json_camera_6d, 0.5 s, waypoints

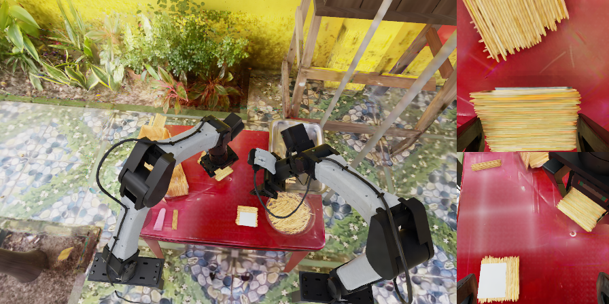R 81 83 849, -71 33 63, 12 -82 56, 86. L -28 61 978, 4 51 86, 81 -52 27, 67. Camera 919, 2 -50 -86
{"right": {"position": [0.081, 0.083, 0.849], "rotation": [-0.696, -0.476, -0.538, 0.123, -0.816, 0.564], "gripper": 0.086}, "left": {"position": [-0.028, 0.061, 0.978], "rotation": [-0.591, -0.680, 0.435, 0.806, -0.524, 0.275], "gripper": 0.067}}

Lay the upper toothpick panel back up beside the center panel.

{"right": {"position": [0.081, 0.083, 0.849], "rotation": [-0.694, -0.482, -0.535, 0.132, -0.815, 0.564], "gripper": 0.087}, "left": {"position": [-0.018, 0.021, 0.869], "rotation": [-0.372, -0.723, 0.583, 0.739, -0.610, -0.286], "gripper": 0.063}}
